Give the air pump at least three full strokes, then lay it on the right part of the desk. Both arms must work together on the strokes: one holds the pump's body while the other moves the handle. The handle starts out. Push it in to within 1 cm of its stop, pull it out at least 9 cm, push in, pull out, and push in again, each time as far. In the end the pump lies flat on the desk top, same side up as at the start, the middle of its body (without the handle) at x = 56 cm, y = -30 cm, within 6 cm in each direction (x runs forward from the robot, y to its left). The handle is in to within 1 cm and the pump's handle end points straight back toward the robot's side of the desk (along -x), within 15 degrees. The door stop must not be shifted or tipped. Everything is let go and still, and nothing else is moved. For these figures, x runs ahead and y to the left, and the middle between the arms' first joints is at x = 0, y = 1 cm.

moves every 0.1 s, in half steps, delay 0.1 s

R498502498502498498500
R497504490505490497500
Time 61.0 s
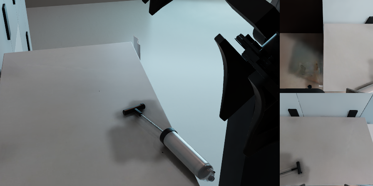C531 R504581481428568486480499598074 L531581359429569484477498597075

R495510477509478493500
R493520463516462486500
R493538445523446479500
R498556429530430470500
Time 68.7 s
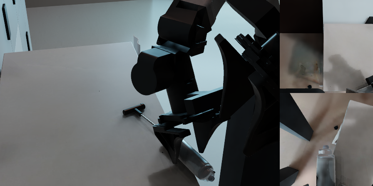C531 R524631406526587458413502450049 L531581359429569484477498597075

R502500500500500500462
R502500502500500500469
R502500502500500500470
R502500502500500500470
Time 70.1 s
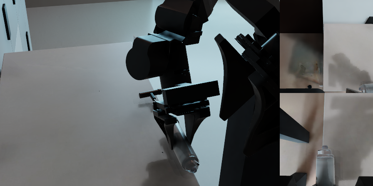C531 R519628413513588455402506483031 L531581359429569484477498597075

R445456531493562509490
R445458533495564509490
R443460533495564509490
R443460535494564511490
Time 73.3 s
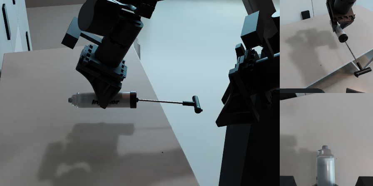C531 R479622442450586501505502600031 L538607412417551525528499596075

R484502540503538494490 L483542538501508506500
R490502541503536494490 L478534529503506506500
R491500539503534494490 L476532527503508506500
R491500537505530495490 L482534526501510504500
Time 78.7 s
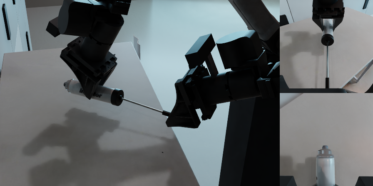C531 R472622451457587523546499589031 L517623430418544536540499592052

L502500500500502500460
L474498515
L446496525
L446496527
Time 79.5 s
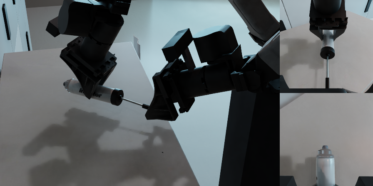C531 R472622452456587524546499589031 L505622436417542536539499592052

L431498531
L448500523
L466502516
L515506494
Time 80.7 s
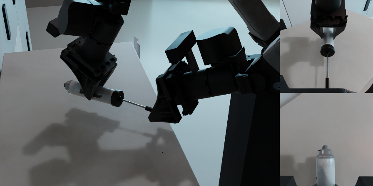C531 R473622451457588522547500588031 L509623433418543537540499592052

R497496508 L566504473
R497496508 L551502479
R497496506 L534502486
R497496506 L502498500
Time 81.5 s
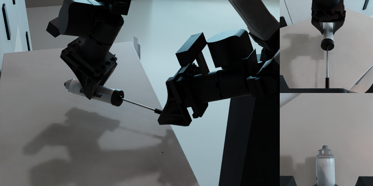C531 R473622452457587524547499588031 L512623433418543537540499592052

L423492534
L446496525
R499498496 L446496523
R499498496 L442496522
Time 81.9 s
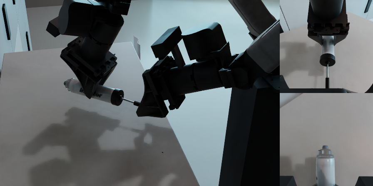C531 R472622452457587524546498589031 L501622438417543537540499592052

R499500496 L451498518
R501500496 L468502512
R501502496 L483504504
R503502494 L514506490
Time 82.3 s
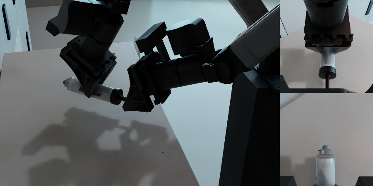C531 R472622453456587525547498589031 L494621442417543537540499592052

R503502494 L544508476
R505502491 L557510469
R503502492 L578512458
R501502496 L585510457
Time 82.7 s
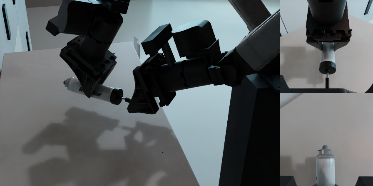C531 R472622452457587524547499588031 L498622440417542537540499592052

L595510454
L569508465
R497500506 L569508467
R495500507 L575508466
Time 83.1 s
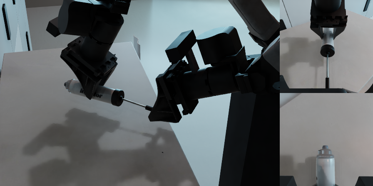C531 R473622451457588522546500589031 L509623434417543537540499592052

R495500507 L567506471
R497500506 L551504479
R497500506 L536502487
R497500504 L504500501
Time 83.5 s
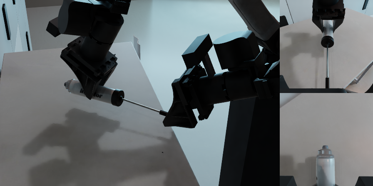C531 R473622451458588522546500589031 L516623430418543537540499592052

R497500506 L472498514
R497500504 L457496522
L437494530
L438496528
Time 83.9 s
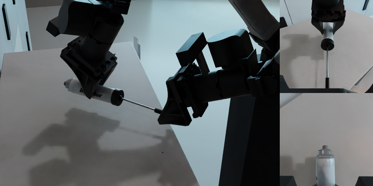C531 R473622452457587524547499589031 L512623433418543537540499592052

L438496528
L448496523
R501502496 L470500512
R501502496 L477500509
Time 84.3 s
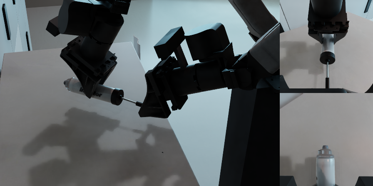C531 R472622452457587524546498589031 L502622438417543536540499592052

R501502496 L477502507
R501502496 L472500510
R501502496 L477502509
R501502496 L481502506
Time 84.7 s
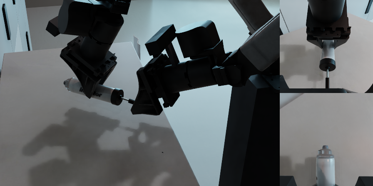C531 R472622452457587524546498589031 L499622440417543536540499592052

L483502506
R501500496 L483502504
L483502506
L487502504
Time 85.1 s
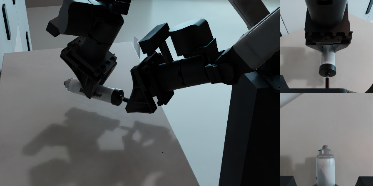C531 R472622452457587524546498589031 L496622441417543536539499592052

L492502503
L496504499
L498504500
L498504500
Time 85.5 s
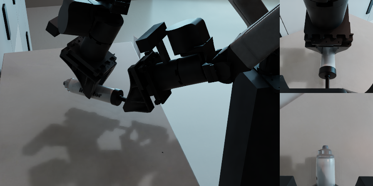C531 R472622452457587524546499589031 L495621441417543536539499592052

hold
L498504500
hold
L502504500
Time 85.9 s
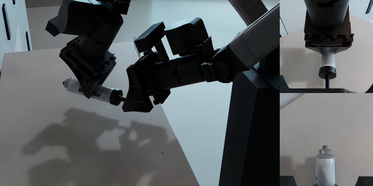C531 R472622452456587524546499589031 L494621441418544536540499592052

hold
hold
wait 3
L502504500500500500524
L502504500500500500524
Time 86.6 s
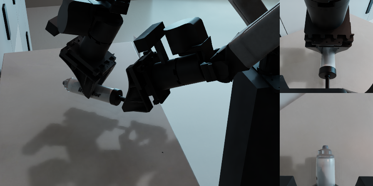C531 R472622452456587524546499589031 L494621441418544537540499592052

L500504500500500500523
R504500503 L500502500
R503500505
R503500505
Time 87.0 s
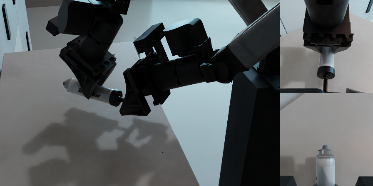C531 R472622451457587523548501588031 L494622441418544536540499592075

R503500505
L524484489
L549470478
L558464474
R487500508 L565444464
R474500513 L564430458503500506500
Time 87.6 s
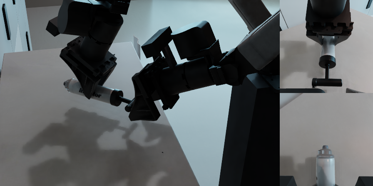C531 R472622452457587523547500588031 L500623438419546536540499592074

R472498512 L555444463
R455500522500486502490 L560454460
R444504539500474500490 L567464455
R444508539500474500490 L562480456
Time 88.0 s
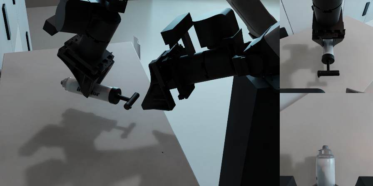C531 R471621453457588522543498590031 L507614434417542537540499592074

R431508547497468504490 L558478457
R425506548495458507490 L554476461
R429502533493462509490 L551486465
R426504542492458511490 L538492473
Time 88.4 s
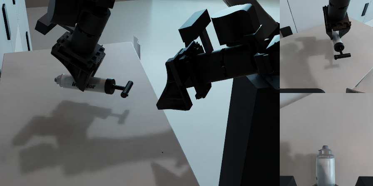C531 R466622462458589517529496595031 L514610429417542537540498592074

R427506551494454511490 L524498483
R434506539494460511490 L522508487
R433512545495458509490 L520508487
R437518546495458509490 L520506487
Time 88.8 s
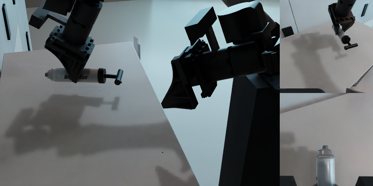C531 R460622471456589508512497599031 L516608428417542537540498592074

R438518542495458509490 L520504487
R441518536494460511490 L516502488
R442514526494464513490 L507496493
R445512517494466515490 L503496496
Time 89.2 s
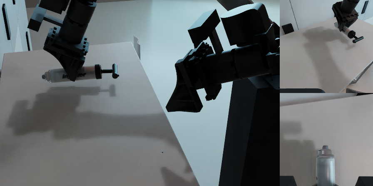C531 R457626479458591499494498600031 L518609426418544537540498592074

R448512511494472515490
R451508507494478513490
R455510506496486514490
R459512505496492514490
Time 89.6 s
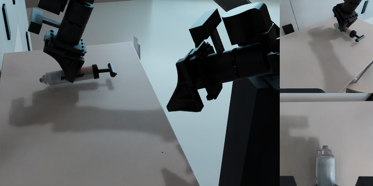C531 R455629481458590492481500598031 L518609426418544537540499591074

R463514503496496512490
R465520503496498512490
R469524506497500510490
R471524506497500510490
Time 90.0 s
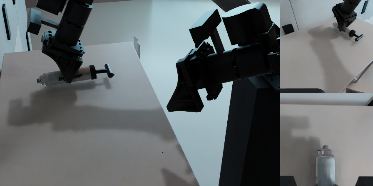C531 R453629481456589490479500598031 L518609426418544537540499591074

R475522507497500508490
R477520507497500506490
R477518507497502506490
R477516507497502506490
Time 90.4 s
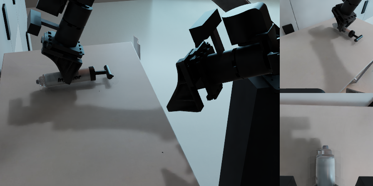C531 R453630480455589490478500598031 L518609426418544537540499591074

R479514505497502506490
R483508504
R489508505
R492508503
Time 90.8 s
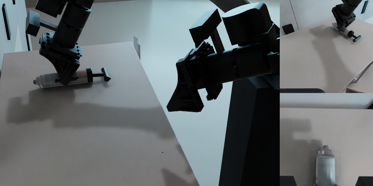C531 R451631481453588489478501598031 L518609426418544537540499591074

R496508501
R498508502
R502508500
R504508501
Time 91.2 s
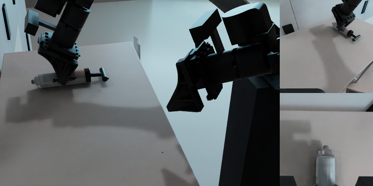C531 R450631481452587489479501598031 L518609426418544537540499591074

R504508501
R504508501
R504506501
R504506501
R504506501
R504506501
R506506501
R506506501
R506506501500500498518
R506506501500500498518
R506506501500500498517
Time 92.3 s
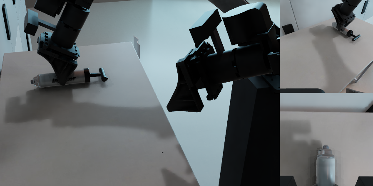C531 R449631481452587489479501598039 L518609426418544537540499591074

R506498499
R506494499
R506494499
R506494499
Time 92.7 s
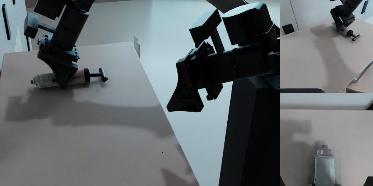C531 R449632482452587489479500598048 L518609426418544537540499591074

R506494499
R518468500500500500527
R530444504500500500526
R551420513502500500516
R566396533
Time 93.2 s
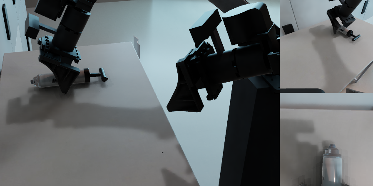C531 R451632479453587486477503597075 L518609426418544537540499591074

R582372537
R578352533503504506500
R550362519502502512500
R525386509502500514500
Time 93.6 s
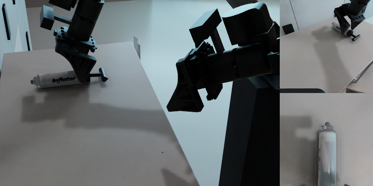C531 R462625483458590488479503598074 L518609426418544537540499591074

R511418506500500512500
R513442506501500506500
R513444506501500506500
R511442506501500506500
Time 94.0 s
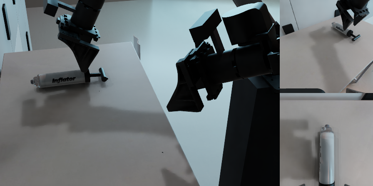C531 R463620484456589488479503598074 L518609426418544537540499591074

R509442505501500508500
R503444505501500510500
R499456504501500508500
R497478504
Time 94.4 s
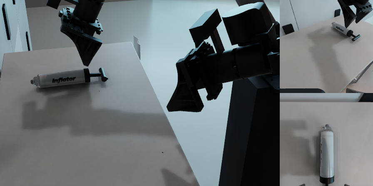C531 R465613484453587488479502598074 L518609426418544537540499591074

hold
R498510500
R494508499
R494506499
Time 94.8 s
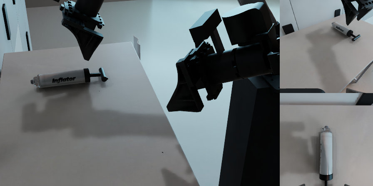C531 R465612484453588488479502598074 L518609426418544537540499591074

R494506499
R494508499
R494508497
R496510497
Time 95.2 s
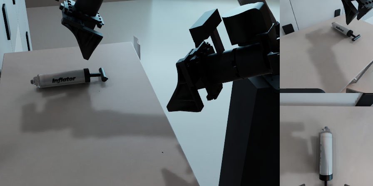C531 R465611484453587488479501598074 L518609426418544537540499591074

R496512497
R498514498
R500512498
R500506498
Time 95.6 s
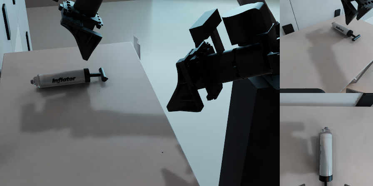C531 R464612484453588488479501598074 L518609426418544537540499591074

hold
hold
hold
hold
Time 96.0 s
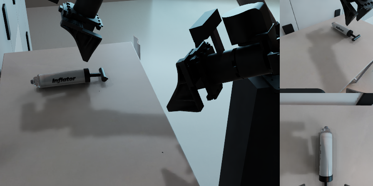C531 R464613484453588489479502598074 L518609426418544537540499591074

hold
hold
hold
hold
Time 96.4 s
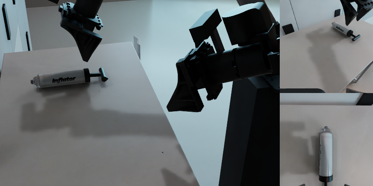C531 R464613484453588489479502598074 L518609426418544537540499591074

hold
hold
hold
hold
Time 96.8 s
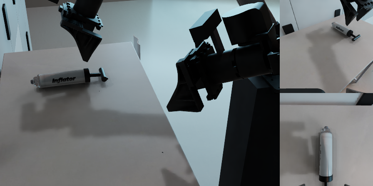C531 R464613484453588489479502598074 L518609426418544537540499591074

done
